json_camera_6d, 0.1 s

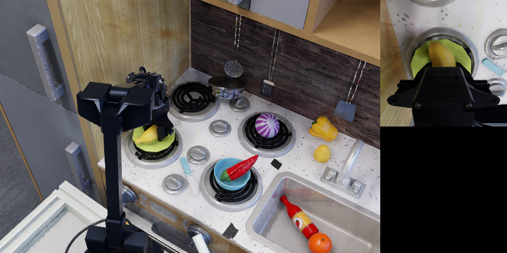R -79 9 1076, 0 63 78, 78 48 -39, 32. Camera 874, 0 -65 -76
{"arm": {"position": [-0.079, 0.009, 1.076], "rotation": [0.620, -0.611, 0.492, 0.785, 0.485, -0.387], "gripper": 0.032}}

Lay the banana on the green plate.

{"arm": {"position": [-0.081, 0.010, 1.080], "rotation": [0.595, -0.630, 0.499, 0.804, 0.457, -0.381], "gripper": 0.000}}
